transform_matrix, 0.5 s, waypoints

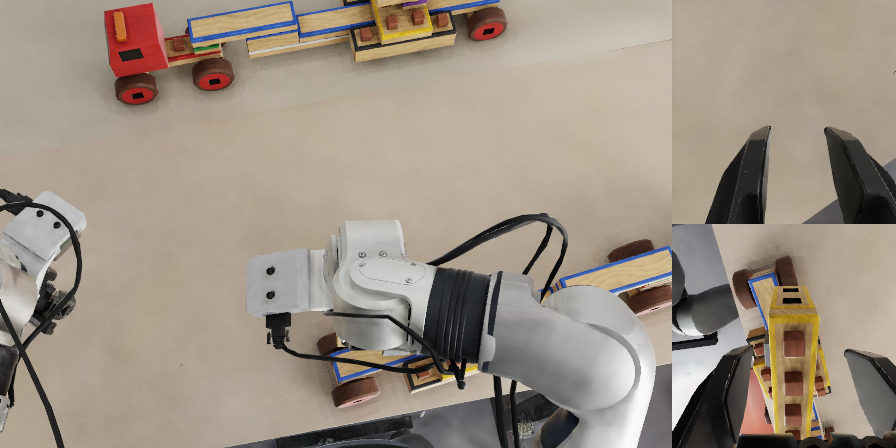R 231 -18 190, -1 -1 -100, 100 -7 -1, 55. L 288 282 123, 13 -11 -99, -65 -76 0, 30. Camera 70 17 929, 31 -3 -95, -10 -100 0
right matrix: 0.066 0.998 -0.010 0.231 0.998 -0.066 -0.009 -0.018 -0.009 -0.010 -1.000 0.190; gripper: 0.055
left matrix: 0.753 -0.646 0.128 0.288 -0.637 -0.763 -0.108 0.282 0.167 0.000 -0.986 0.123; gripper: 0.030

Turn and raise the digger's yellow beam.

right matrix: 0.066 0.998 -0.003 0.228 0.998 -0.066 -0.002 -0.018 -0.002 -0.002 -1.000 0.144
left gripper: 0.029
